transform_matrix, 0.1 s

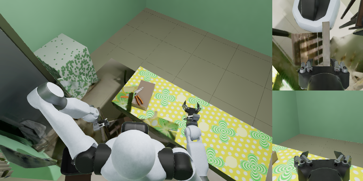R 493 -417 876, 94 -20 -28, -20 -98 3, 90. L 294 258 730, 4 -14 -99, -32 94 -14, 61. Camera -102 -11 1965, 52 3 -85, 5 -100 0
right matrix: 0.276 -0.197 0.941 0.493 -0.029 -0.980 -0.197 -0.417 0.961 0.027 -0.276 0.876; gripper: 0.090
left matrix: -0.947 -0.319 0.036 0.294 -0.321 0.937 -0.139 0.258 0.011 -0.143 -0.990 0.730; gripper: 0.061

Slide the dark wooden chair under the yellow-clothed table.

right matrix: 0.276 -0.198 0.941 0.492 -0.030 -0.980 -0.197 -0.417 0.961 0.026 -0.276 0.876
left matrix: -0.947 -0.316 0.049 0.299 -0.320 0.934 -0.161 0.238 0.005 -0.168 -0.986 0.734; gripper: 0.059
